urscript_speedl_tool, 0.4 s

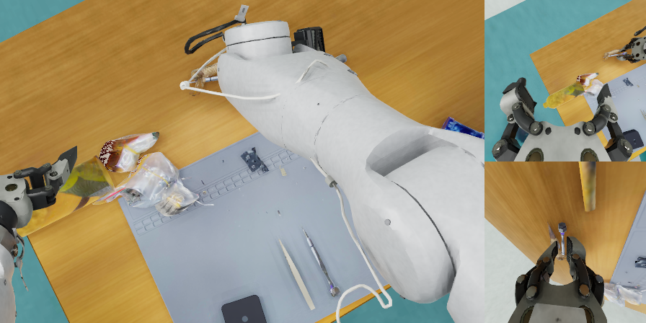R -7 893 359, -12 93 35, 17 36 -92, 16. L -268 701 184, -4 61 79, 100 3 2, 121. Camera 916, 0 97 24, 100 0 0

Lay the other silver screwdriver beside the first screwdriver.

speedl(in_tool([-0.002, 0.000, 0.021, 0.00, -0.01, 0.00]), a=5) # right
rq_move(234) # right
speedl(in_tool([0.000, 0.000, 0.000, 0.00, 0.00, 0.00]), a=5) # left
rq_move(0) # left
